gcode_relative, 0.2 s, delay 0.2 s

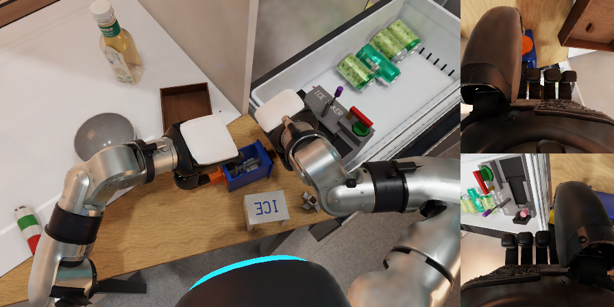R 310 -146 60, 2 15 -99, 98 18 4, 21, tips -63 82 184, -69 120 189, -56 85 122, -74 95 117, -93 101 109. L 288 -12 63, -8 -25 -96, -17 96 -24, 38, tips -25 -66 197, -26 -125 203, -29 -83 134, -49 -88 131, -70 -93 128. Camera 72 19 630, 40 -10 -91, -25 -97 0

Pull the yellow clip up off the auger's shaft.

T1 G91 G1 X-0.5 Y-0.6 Z10.5 A0.0 B0.1 C0.0 S7.1
T2 G91 G1 X0.0 Y0.4 Z0.5 A0.0 B0.0 C0.0 S21.4
